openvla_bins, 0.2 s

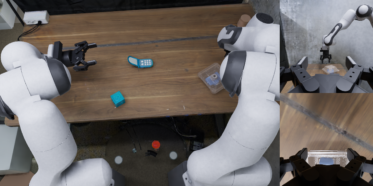R 486 -156 1144, 0 42 91, 54 76 -35, 85. L -201 -177 972, 97 -16 -18, 7 91 -41, 82. Camera 1085, -2 -40 -91

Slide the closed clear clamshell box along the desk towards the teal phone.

128 128 128 129 128 128 255 128 128 128 128 128 128 245
